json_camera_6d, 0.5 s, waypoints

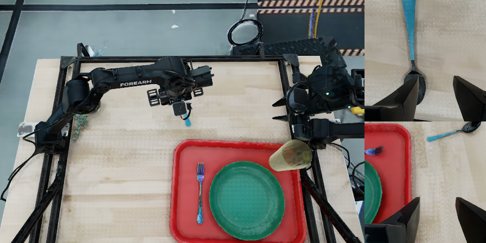R 276 -29 683, -59 16 79, 10 -96 27, 36. L -27 -87 849, -5 13 99, -97 22 -7, 34. Camera 859, 0 -33 -94
{"right": {"position": [0.276, -0.029, 0.683], "rotation": [-0.798, -0.242, -0.552, 0.102, -0.957, 0.273], "gripper": 0.036}, "left": {"position": [-0.027, -0.087, 0.849], "rotation": [0.225, 0.967, -0.117, -0.973, 0.218, -0.075], "gripper": 0.034}}

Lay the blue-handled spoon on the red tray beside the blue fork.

{"right": {"position": [0.276, -0.029, 0.683], "rotation": [-0.797, -0.243, -0.552, 0.103, -0.956, 0.273], "gripper": 0.036}, "left": {"position": [0.000, -0.090, 0.916], "rotation": [0.245, 0.963, -0.113, -0.969, 0.245, -0.010], "gripper": 0.028}}
